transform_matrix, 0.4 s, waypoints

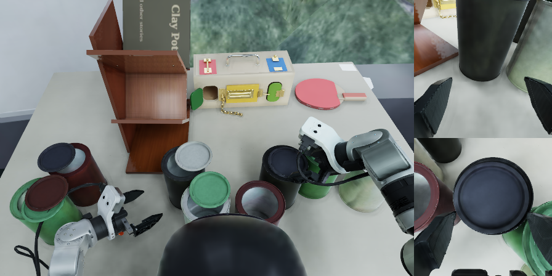R 373 -169 156, 35 53 -77, 82 -57 -2, 79. L 320 170 74, 61 -75 -26, -75 -65 11, 81. Camera 7 7 674, 65 4 -76, 3 -100 -3
right matrix: 0.452 0.820 0.351 0.373 0.624 -0.572 0.533 -0.169 0.638 -0.021 -0.770 0.156; gripper: 0.079
left matrix: 0.249 -0.752 0.611 0.320 -0.131 -0.651 -0.748 0.170 0.960 0.106 -0.261 0.074; gripper: 0.081

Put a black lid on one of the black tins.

right matrix: 0.455 0.817 0.353 0.377 0.627 -0.576 0.525 -0.166 0.632 -0.018 -0.775 0.155; gripper: 0.075
left matrix: 0.249 -0.752 0.611 0.320 -0.132 -0.651 -0.747 0.170 0.959 0.106 -0.261 0.074
